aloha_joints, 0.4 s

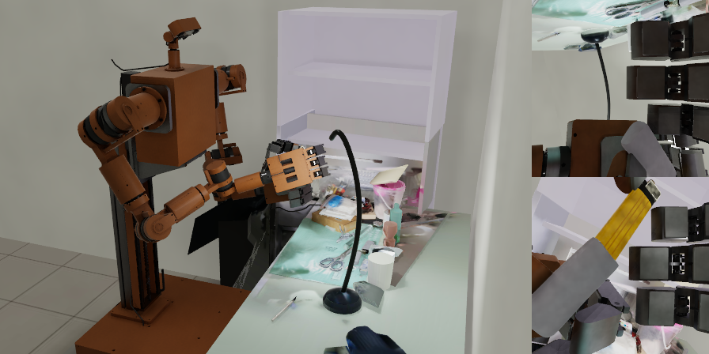R joints 122 -90 -144 -91 -70 39 154, 438 77 306, -31 94 -16, -83 -18 53, 18, tips -137 -55 128, -130 -89 116, -92 -104 117, -73 -130 103. L joints 78 99 146 73 97 -76 -8, 403 43 204, 18 -97 17, 83 6 -55, 17, tips -137 64 124, -132 104 122, -87 109 116, -63 132 104. Camera 945 -1678 878, -32 88 -34, 94 34 0
[1.364, 1.729, 2.555, 1.280, 1.695, -1.320, -0.148, 0.14, -0.137, 0.064, 0.124, -0.132, 0.104, 0.122, -0.087, 0.109, 0.116, -0.063, 0.132, 0.104, 2.128, -1.575, -2.505, -1.589, -1.223, 0.689, 2.684, 0.15, -0.137, -0.055, 0.128, -0.130, -0.089, 0.116, -0.092, -0.104, 0.117, -0.073, -0.130, 0.103]

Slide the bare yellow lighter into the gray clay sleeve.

[1.357, 1.729, 2.554, 1.281, 1.699, -1.321, -0.147, 0.13, -0.137, 0.063, 0.125, -0.132, 0.104, 0.123, -0.087, 0.109, 0.116, -0.063, 0.131, 0.104, 2.107, -1.590, -2.501, -1.577, -1.231, 0.721, 2.722, 0.14, -0.138, -0.056, 0.127, -0.131, -0.090, 0.117, -0.091, -0.104, 0.117, -0.072, -0.130, 0.103]
